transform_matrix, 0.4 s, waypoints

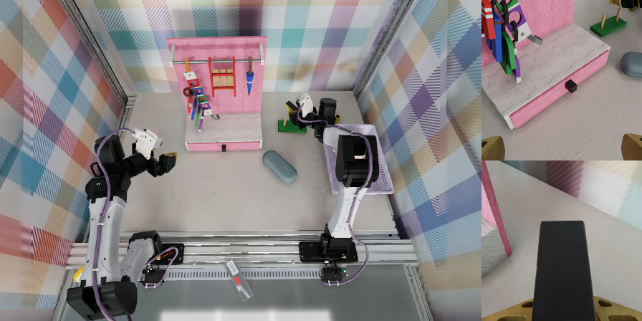R 549 -225 121, 74 54 -40, 61 -79 7, 22. L 267 232 281, 70 -57 -43, -62 -78 1, 64. Camera -161 1 954, 50 0 -87, -1 -100 -1
right matrix: 0.276 0.612 0.741 0.549 0.291 -0.788 0.542 -0.225 0.916 0.066 -0.396 0.121; gripper: 0.022
left matrix: 0.339 -0.624 0.704 0.267 -0.259 -0.781 -0.568 0.232 0.905 0.010 -0.426 0.281; gripper: 0.064

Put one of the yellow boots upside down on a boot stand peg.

right matrix: 0.278 0.633 0.723 0.557 0.298 -0.772 0.561 -0.211 0.913 0.060 -0.403 0.107; gripper: 0.000
left matrix: 0.336 -0.625 0.704 0.267 -0.259 -0.780 -0.569 0.232 0.905 0.009 -0.424 0.281
